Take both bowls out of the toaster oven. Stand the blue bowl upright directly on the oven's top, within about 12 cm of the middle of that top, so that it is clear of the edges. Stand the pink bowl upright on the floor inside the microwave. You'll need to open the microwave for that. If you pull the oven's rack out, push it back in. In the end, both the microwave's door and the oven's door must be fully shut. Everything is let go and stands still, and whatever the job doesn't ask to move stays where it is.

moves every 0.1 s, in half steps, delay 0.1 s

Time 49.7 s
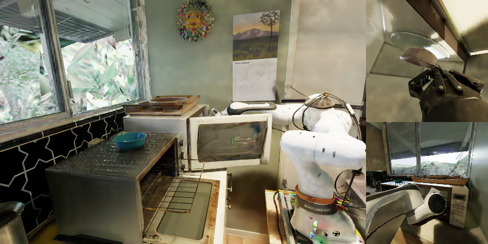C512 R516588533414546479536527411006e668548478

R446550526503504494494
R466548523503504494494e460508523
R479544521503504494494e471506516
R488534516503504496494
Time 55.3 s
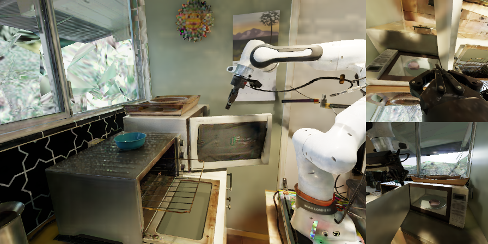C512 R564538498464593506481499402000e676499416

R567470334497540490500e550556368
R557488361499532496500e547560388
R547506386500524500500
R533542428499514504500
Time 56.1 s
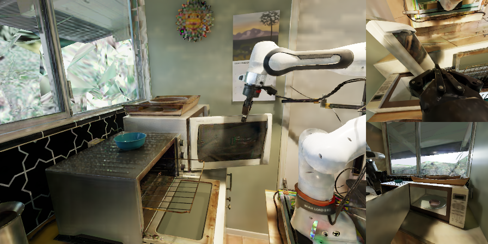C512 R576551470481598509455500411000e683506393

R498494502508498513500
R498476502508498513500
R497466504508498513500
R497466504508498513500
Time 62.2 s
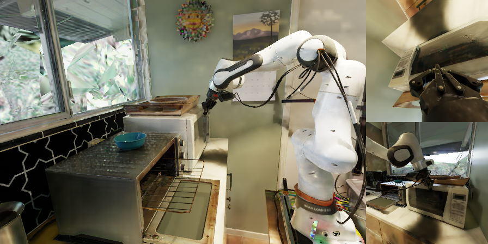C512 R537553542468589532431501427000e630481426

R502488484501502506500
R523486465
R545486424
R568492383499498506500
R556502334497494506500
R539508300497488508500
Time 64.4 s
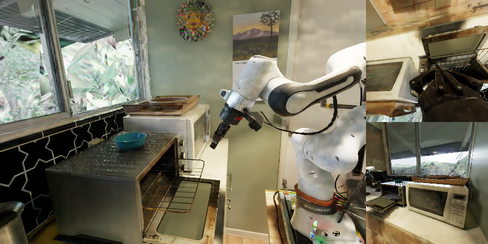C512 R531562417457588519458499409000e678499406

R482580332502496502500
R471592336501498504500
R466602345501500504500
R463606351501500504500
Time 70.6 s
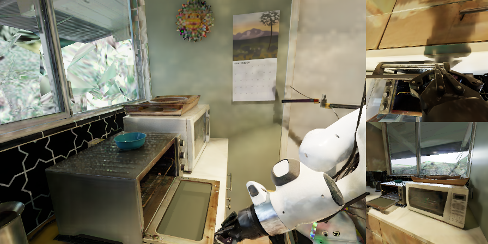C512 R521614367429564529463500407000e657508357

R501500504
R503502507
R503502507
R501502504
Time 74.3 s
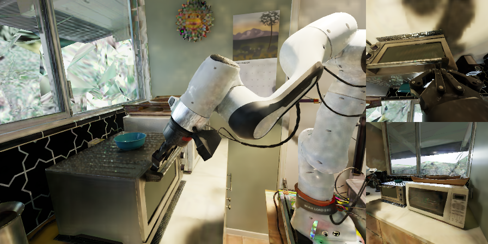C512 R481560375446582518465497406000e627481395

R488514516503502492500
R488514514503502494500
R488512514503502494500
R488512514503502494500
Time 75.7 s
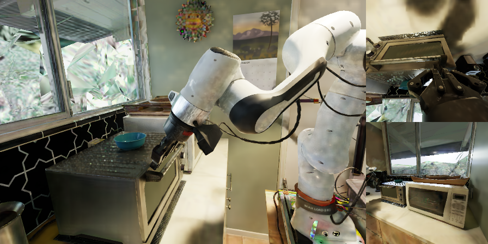C512 R483556375447583518465498406014e630481395

R559470500503502494525
R558478504501504494518
R558482506501504494535
R558484506501504494525
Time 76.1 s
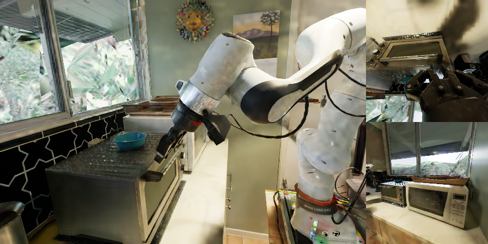C512 R488549373447582519465499406037e636482394

R560484507501502494534
R560484507501502494525
R557486508499502494530
R555488510499502494521
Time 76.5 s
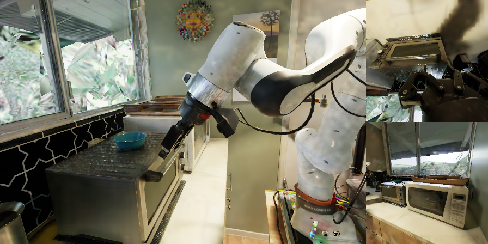C512 R493545371446582519465499406074e642483394

R547496513499502494512
R536504513501502494500
R530512515501504494500
R524516514499504492500
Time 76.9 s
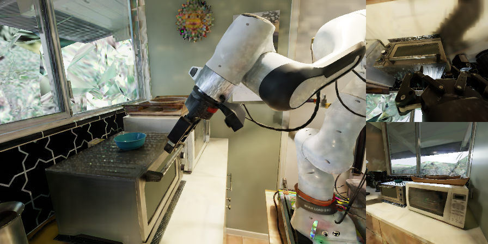C512 R496542371446582519465499406089e646484394

R522516513499504492500
R520516513499502494500
R517512511
R513508508
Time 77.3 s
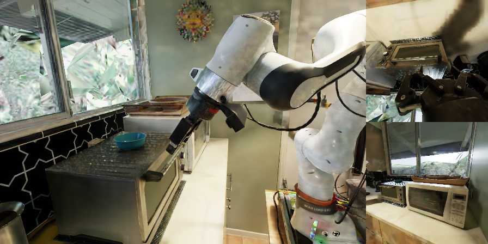C512 R498543372448583520464500407089e646484395

R510502503
R506500501
hold
hold
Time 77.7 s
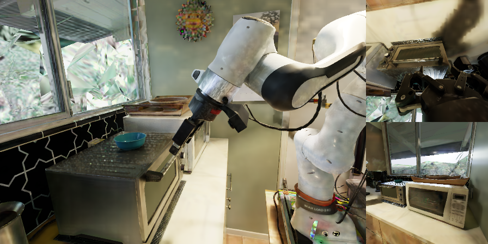C512 R499544373449584520464500407089e647484395

hold
hold
hold
hold
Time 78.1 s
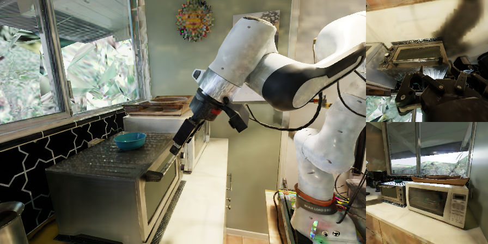C512 R500544373449584520464500407089e648484395

hold
hold
hold
hold
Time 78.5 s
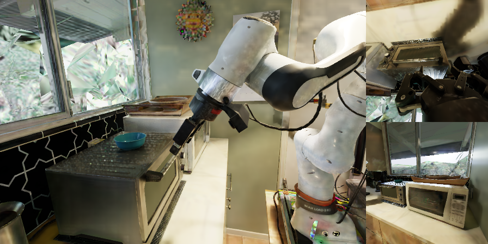C512 R500544373449584520464500407089e648484395

hold
hold
hold
hold
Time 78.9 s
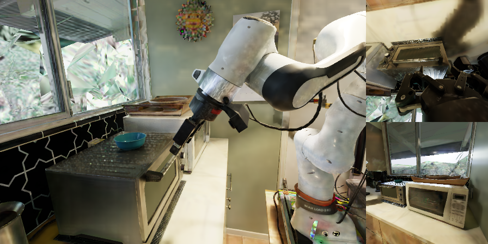C512 R500544373449584520464500407089e648484395

hold
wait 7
R496498499
R496498499
R496498499
done
